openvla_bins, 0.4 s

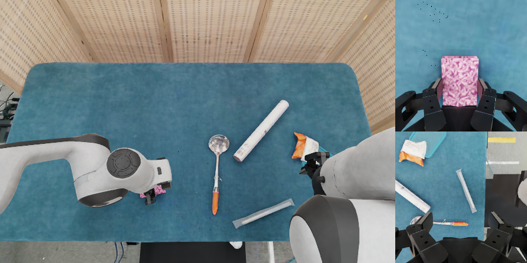R 244 137 539, 1 36 93, -2 93 -36, 85. L -160 190 836, 1 37 93, 23 90 -36, 53. Camera 873, 0 -37 -93

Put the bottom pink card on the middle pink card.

128 128 128 128 128 128 255 128 128 128 128 128 128 127
